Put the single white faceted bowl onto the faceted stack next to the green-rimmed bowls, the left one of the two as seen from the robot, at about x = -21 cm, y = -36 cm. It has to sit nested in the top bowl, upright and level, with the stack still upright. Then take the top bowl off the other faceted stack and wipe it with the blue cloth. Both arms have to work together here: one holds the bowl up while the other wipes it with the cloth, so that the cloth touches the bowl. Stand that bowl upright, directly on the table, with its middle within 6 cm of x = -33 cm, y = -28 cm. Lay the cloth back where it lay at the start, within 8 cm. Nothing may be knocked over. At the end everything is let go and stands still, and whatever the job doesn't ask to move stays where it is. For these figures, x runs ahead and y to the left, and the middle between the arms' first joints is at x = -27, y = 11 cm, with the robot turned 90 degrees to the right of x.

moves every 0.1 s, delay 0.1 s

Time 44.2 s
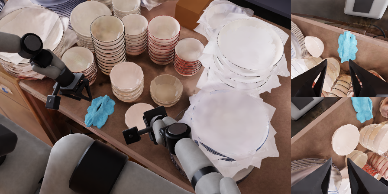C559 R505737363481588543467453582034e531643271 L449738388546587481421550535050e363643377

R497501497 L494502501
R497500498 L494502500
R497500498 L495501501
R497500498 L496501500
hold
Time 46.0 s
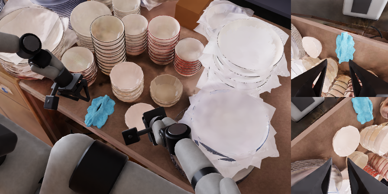C559 R504737362480588542467453582034e531643271 L448739388545588481420548535050e363643377

done
